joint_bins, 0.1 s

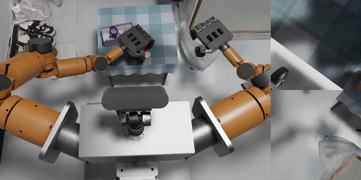R joints 98 -40 39 102 -78 -43 -63, 450 -348 124, 8 8 -99, -99 9 -7, 52, tips -94 -74 149, -106 -127 153, -80 -144 151, -37 -90 43, -19 -109 35. L joints -139 -91 -17 43 -104 24 -126, 459 -59 24, -10 -4 -99, 97 -23 -9, 78, tips -95 67 155, -121 148 155, -97 168 153, -37 90 42, -19 109 34. Camera -219 0 1279, 34 -1 -94, -4 -100 -1

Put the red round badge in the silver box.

128 128 128 128 128 128 128 87 128 128 128 128 128 128 128 128 128 128 128 128 128 128 128 131 131 128 135 123 130 135 130 128 128 128 128 128 128 127 129 127 128 128 128 128 128 128
